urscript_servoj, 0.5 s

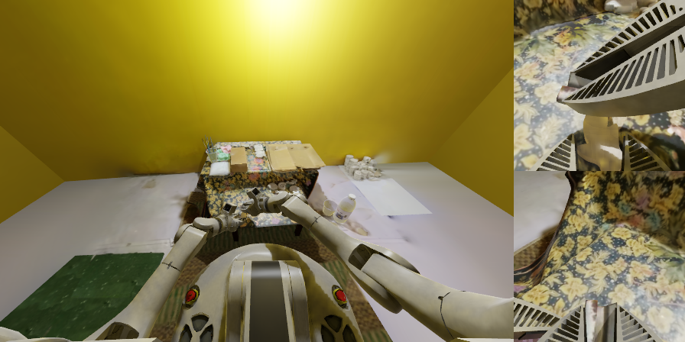R joints -31 -15 -41 -84 12 -41 18, 566 109 62, 46 58 -67, 77 -63 -2, 28. L joints 59 18 12 -103 -2 42 -19, 523 119 19, 62 -35 -70, -49 -87 0, 45. Base. Camera 42 24 756, 78 0 -63, 0 -100 -1
servoj([-0.5390, -0.2537, -0.7192, -1.4695, 0.2163, -0.7154, 0.3058]) # right
rq_move(196) # right
servoj([1.0383, 0.3135, 0.2171, -1.7962, -0.0372, 0.7394, -0.3284]) # left
rq_move(160) # left
set_base([0.000, 0.000, 0.0000])

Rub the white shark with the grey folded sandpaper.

servoj([-0.5022, -0.2788, -0.7517, -1.4105, 0.2039, -0.6367, 0.3783]) # right
rq_move(206) # right
rq_move(169) # left
set_base([0.000, 0.000, -0.0001])
